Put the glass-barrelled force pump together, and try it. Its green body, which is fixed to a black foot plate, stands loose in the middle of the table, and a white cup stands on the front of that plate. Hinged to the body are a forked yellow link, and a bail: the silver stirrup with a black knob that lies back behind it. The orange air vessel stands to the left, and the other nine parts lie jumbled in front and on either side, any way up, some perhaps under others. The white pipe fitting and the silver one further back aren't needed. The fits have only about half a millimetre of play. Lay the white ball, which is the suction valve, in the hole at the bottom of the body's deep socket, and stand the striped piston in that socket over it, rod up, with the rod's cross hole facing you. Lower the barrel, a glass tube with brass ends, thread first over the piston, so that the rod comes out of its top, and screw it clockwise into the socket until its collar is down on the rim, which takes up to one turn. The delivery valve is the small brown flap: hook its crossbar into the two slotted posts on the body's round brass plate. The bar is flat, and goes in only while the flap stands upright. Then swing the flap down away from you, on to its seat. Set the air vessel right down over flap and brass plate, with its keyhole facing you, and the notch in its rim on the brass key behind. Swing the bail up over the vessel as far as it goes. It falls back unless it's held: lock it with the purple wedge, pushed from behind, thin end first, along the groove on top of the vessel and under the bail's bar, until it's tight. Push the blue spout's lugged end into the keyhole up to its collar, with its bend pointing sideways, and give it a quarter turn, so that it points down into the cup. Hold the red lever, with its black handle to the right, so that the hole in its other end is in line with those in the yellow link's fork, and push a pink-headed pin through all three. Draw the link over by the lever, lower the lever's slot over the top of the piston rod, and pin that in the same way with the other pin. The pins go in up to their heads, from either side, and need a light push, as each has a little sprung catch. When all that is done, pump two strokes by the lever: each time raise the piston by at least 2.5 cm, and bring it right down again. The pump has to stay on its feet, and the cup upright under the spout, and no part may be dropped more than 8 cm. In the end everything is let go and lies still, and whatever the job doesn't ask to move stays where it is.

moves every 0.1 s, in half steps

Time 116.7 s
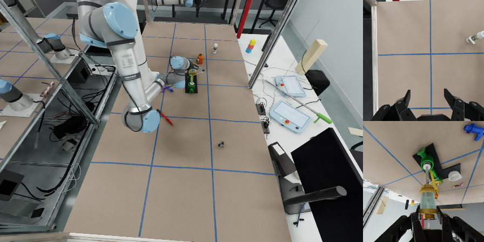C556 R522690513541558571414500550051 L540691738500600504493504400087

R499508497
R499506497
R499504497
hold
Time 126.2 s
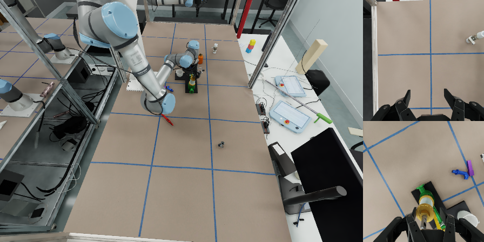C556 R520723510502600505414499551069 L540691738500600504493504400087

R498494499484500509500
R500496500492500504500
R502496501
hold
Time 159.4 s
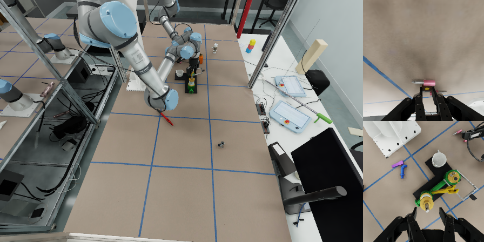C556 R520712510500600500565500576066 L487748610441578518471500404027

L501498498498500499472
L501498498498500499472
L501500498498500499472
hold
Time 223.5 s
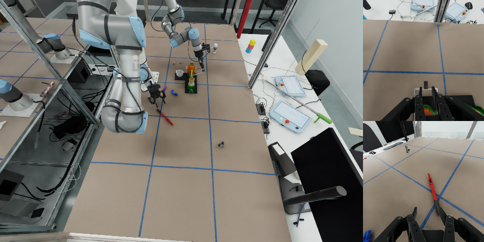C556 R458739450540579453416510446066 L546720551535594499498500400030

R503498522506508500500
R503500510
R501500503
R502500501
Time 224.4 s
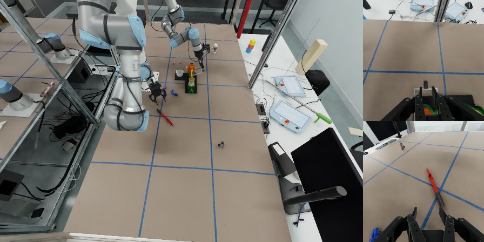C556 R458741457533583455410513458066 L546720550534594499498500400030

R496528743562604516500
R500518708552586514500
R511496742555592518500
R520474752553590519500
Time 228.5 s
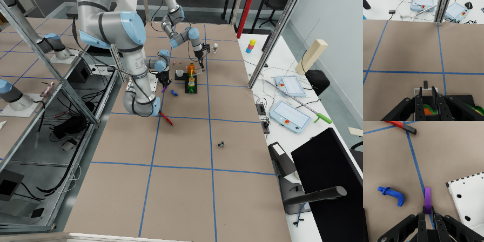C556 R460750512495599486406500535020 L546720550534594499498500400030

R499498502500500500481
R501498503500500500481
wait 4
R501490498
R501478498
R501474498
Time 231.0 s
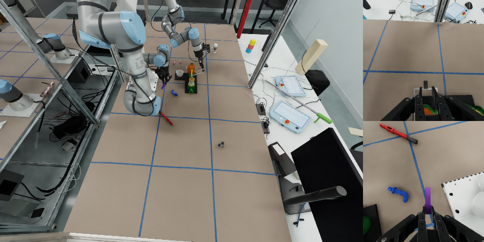C556 R460739512495599486406500535020 L546720551534594499498500400030

L449502558490468511500
L421498591484450515500
L396494618480434520500
L380486633479426524500
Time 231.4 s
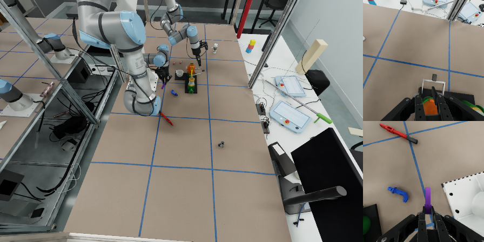C556 R460739512495599486406500535020 L538720560529596500516495401030

L374482633480424525500
L382478621483428524500
L406478596489444519500
L435484564493462513500
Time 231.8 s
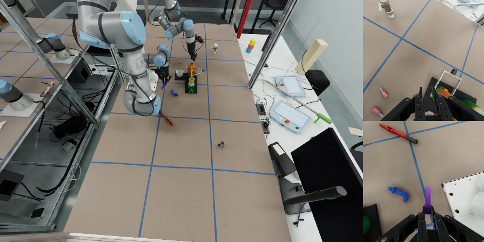C556 R460739512495599486406500535020 L525718574520598499542491410030

L461488537495476507500
L480494520499488504500
L490496509499494502500
L494498504
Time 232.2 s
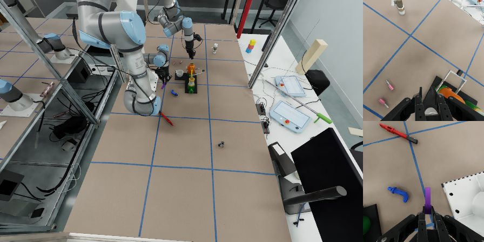C556 R460739512495599486406500535020 L521717578517598500551491415030

hold
hold
L494506504499496502500
L480524520497486503500
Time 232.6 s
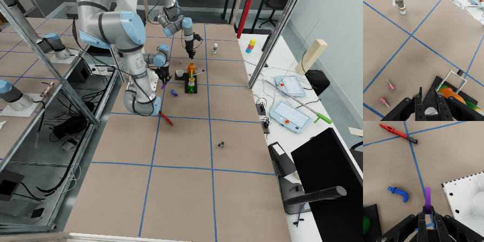C556 R460739512495599486406500535020 L520717579517599500552491415030

L459546543495472509500
L435570568493456513500
L414588592491442518500
L396598612493432521500
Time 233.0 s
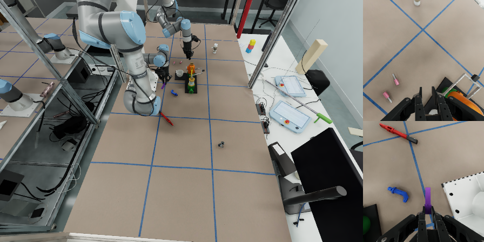C556 R460739512495599486406500535020 L515723584513599500563492423030

L388598623494428521500
L388588623496430522500
L398574612498436518500
L420554588499450515500
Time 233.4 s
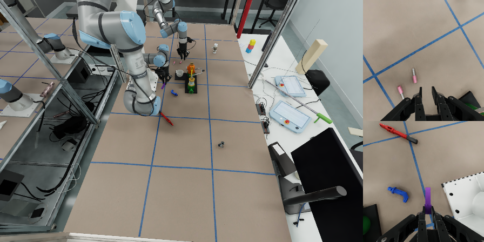C556 R460739512495599486406500535020 L502734599504600500583497445030

L448534558499468510500
L469518533500482506500
L484510515499490504500
L494504506
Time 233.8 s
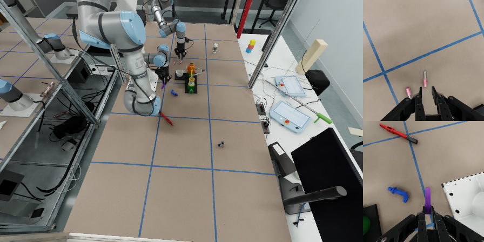C556 R460739512495599486406500535020 L495738606500600500590500457030

L497502503
hold
hold
hold
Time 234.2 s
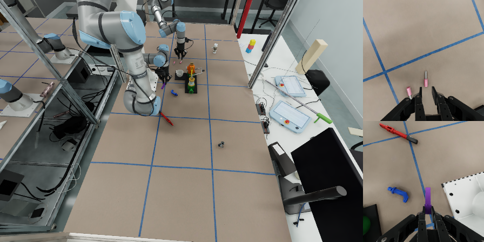C556 R460739512495599486406500535020 L495738606500600500591500458030

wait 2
R528482504500506500490
R596436511501522498490
R681370516501544498490
R669378516501540498490
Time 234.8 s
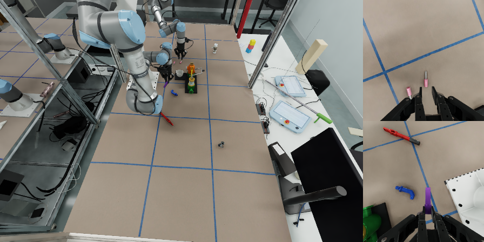C556 R469733513494599486409501542020 L495739606499600500590500457030

R715328511503554497490
R661364507503542497490
R676336501503548497490
R651350499503542497490
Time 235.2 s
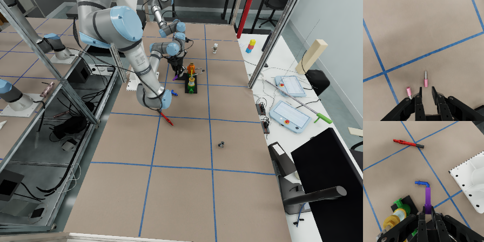C556 R489718514493599488418501557020 L495739606500600500590500457030

R613384498503532497490
R575420499503520499490
R540454500503512499490
R522476499
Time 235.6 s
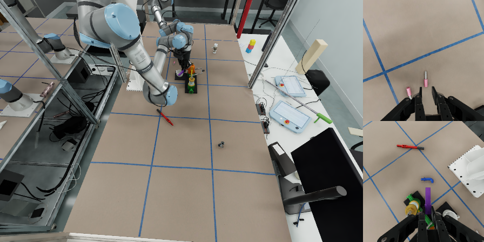C556 R502704514493599490425501567020 L495739606500600500590500457030

R511488500
R506494500
R504496501
hold
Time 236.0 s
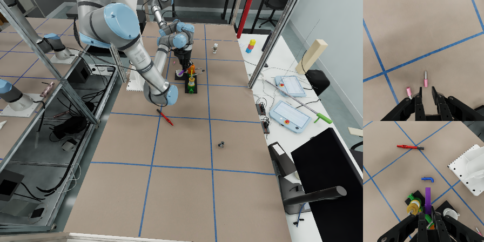C556 R503703514493599491426501568020 L495739606500600500590500457030

hold
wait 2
R512502496500506500490
R552500487498524499490
R606494470498550499490
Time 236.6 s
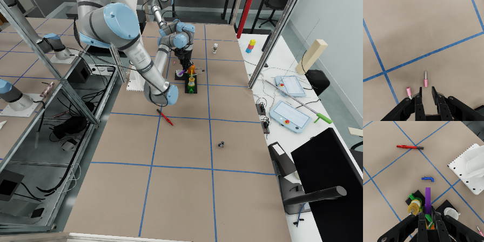C556 R505703513493599491429501570020 L495739606500600500590500457030

R668486447498578499490
R718474425500600500490
R747460404500616500490
R699464418502592501490
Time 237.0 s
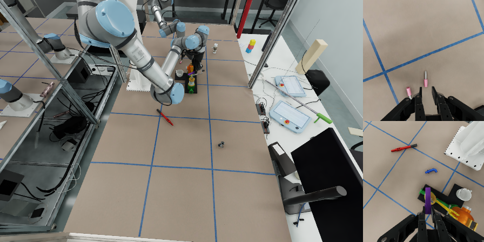C556 R528701506490599493459502591020 L495739606500600500590500457030

R694454410502592501490
R671452413504582501490
R642456423502568501490
R602466445502548501490
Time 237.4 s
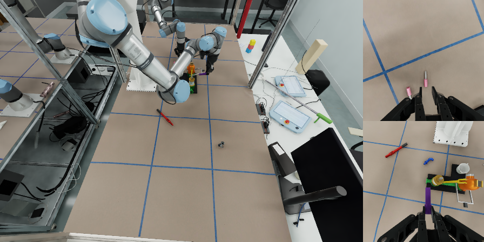C556 R547696497488599498490501599020 L495739606500600500590500457030

R563478465502530501490
R534488482502516501490
R516494491500508500490
R508496496
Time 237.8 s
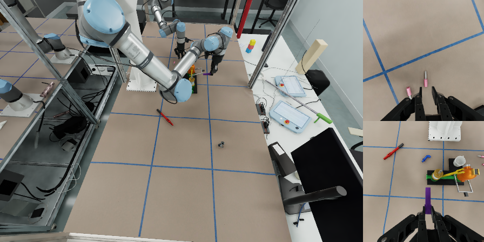C556 R555694493488599500502500600020 L495739606500600500590500457030

R503498497
hold
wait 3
L506500494501504498500
L522500480501512496500
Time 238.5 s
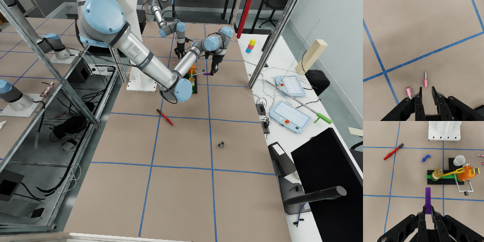C556 R555694492488599500503501600020 L495738606500600500590500457030

L544496460501524492500
L572494436500538487500
L597486414502552484500
L619478394503562480500
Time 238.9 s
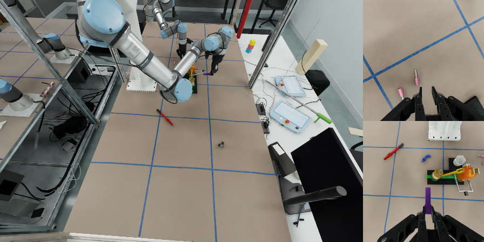C556 R555694492488599500503501600020 L502738599504600500583496445030

L637466379506572479500
L646454370508576477500
L648444366511576476500
L642438370511574476500
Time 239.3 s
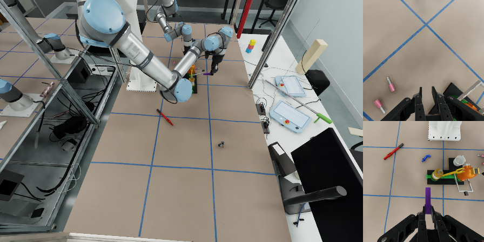C556 R555694492488599500503501600020 L519733584513599499562491422030

L629436383512566479500
L610440401511556483500
L582452425509542486500
L554466451505528491500
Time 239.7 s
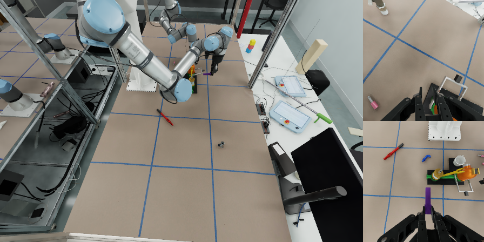C556 R555694492488599500503501600020 L531727573520598499542491410030

L532480471504516495500
L518490485503508497500
L509496493
L505498498
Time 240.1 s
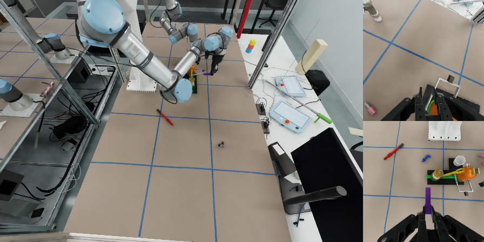C556 R555694492488599500503501600020 L535724569522597499536491407030

hold
hold
hold
L508498490501506498500
L524494462505524493500
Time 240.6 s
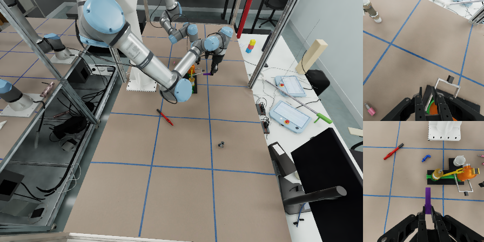C556 R555694492488599500503501600020 L536724569523597500535492407030

L543488426511544487500
L559480396516562480500
L564474381519570477500
L554476392517562481500
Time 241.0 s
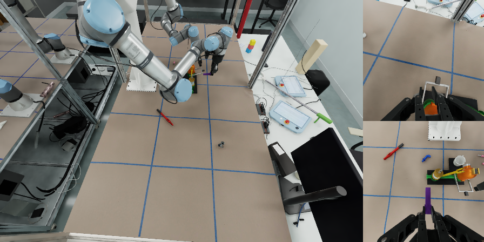C556 R555694492488599500503501600020 L542722559530596500513496401030

L537480420514544486500
L522488451510528491500
L510494472504514495500
L503498486503508499500
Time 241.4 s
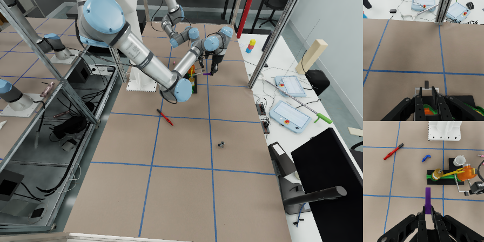C556 R555694492488599500503501600020 L546720551534594500499500400030

L498500493
L498500495
L497502497
hold
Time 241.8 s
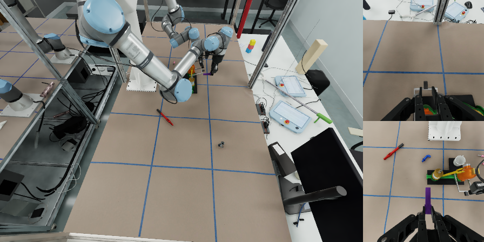C556 R555694492488599500503501600020 L546720550534594499497500400030

hold
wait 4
L506510502500498500506
L508522503500500500506
L512534502500500500506
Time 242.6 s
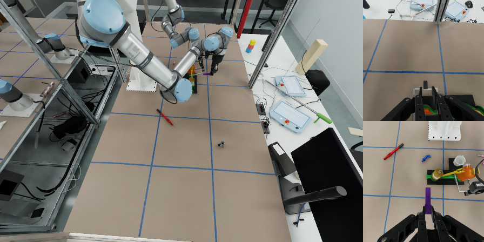C556 R555694492488599500503501600020 L546721550534594499497500400032

L514540503500500500506
L512538502
L514540503
L514542503
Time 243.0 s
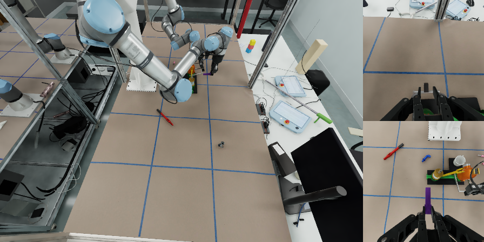C556 R555694492488599500503501600020 L548726551534594499497500400036

L513536500
L511530500
L509522499
L507514498
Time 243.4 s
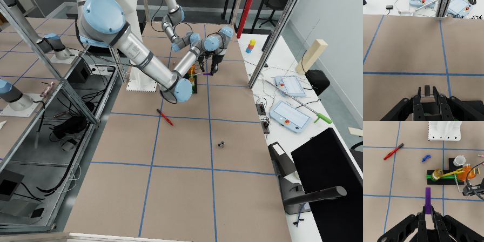C556 R555694492488599500503501600020 L549730551534594499497500400036

L504508499
L503504499
hold
hold
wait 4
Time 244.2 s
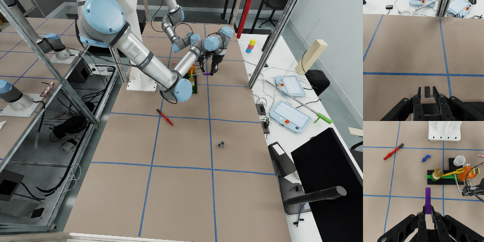C556 R555694492488599500503501600020 L549731551534594499497500400036

L500498500500500500464
L500500500500500500464
L500500500500500500464
hold
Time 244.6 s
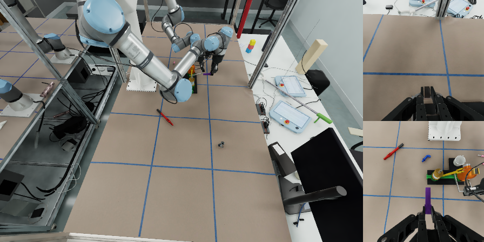C556 R555694492488599500503501600020 L549731551534594499497500400019

L500500500500500500477
L500500500500500500485
L500500500500500500485
L500500500500500500485
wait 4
L496488501500500494490
L491478501501500485490
L489466500499500478490
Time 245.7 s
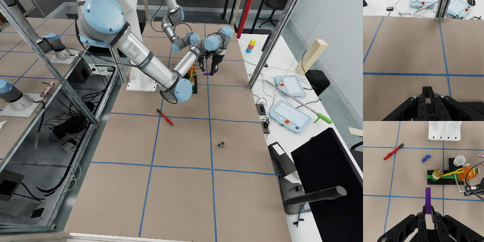C556 R555694492488599500503501600020 L549730551536593500497501400015

L485458501499500474490
L485462501500500477490
L483460500499500474490
L480460501499500474490
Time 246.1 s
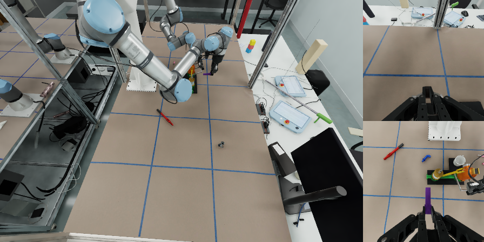C556 R555694492488599500503501600020 L547725551546589499497501400015

L478460501499500472490
L477458500498500470490
L480466501498500476490
L478466501498500476490
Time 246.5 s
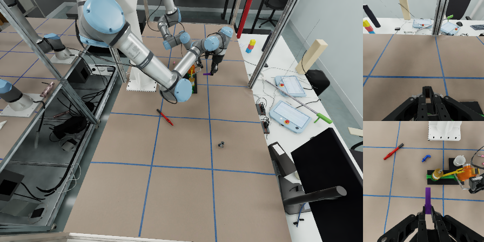C556 R555694492488599500503501600020 L545721551555583499497501400015

L477466500499500474490
L472464501499500472490
L470462502500500470490
L474470501498500476490
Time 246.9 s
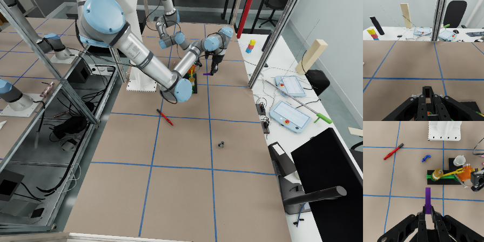C556 R555694492488599500503501600020 L542717551563578499497501400015

L472470501498500476490
L472472501499500474490
L468470501499500472490
L466468501498500470490
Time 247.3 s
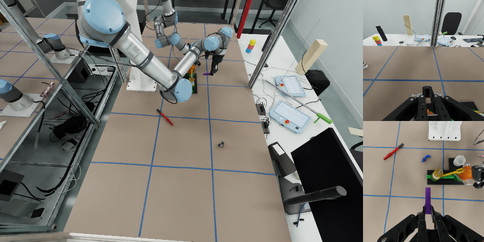C556 R555694492488599500503501600020 L538713551572569499497501400015

L470474500498500476490
L468476501498500476490
L468478501498500476490
L468478501499500474490
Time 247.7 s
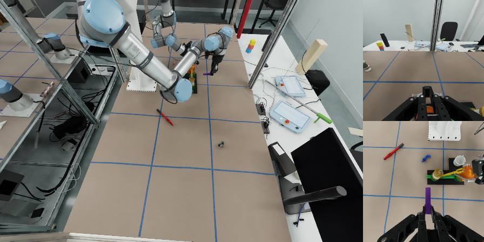C556 R555694492488599500503501600020 L534711551579561498497501400015

L468478501499500474490
L468480501498500476490
L474484501499500480490
L477486500500500483490
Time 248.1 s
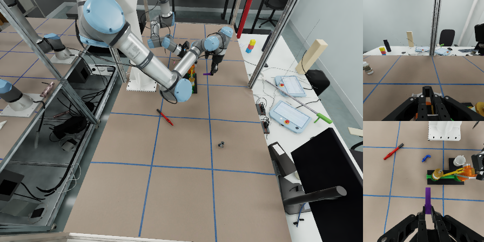C556 R555694492488599500503501600020 L531709551584554498497501400015

L478488501499500485490
L478488501499500485490
L478488501499500485490
L480488501498500487490
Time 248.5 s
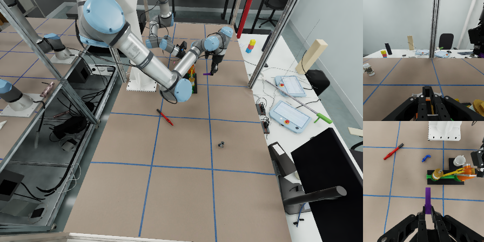C556 R555694492488599500503501600020 L528708551588548498497501400015

L483490500498500487490
L485490501498500489490
L489492500499500491490
L489492500499500491490
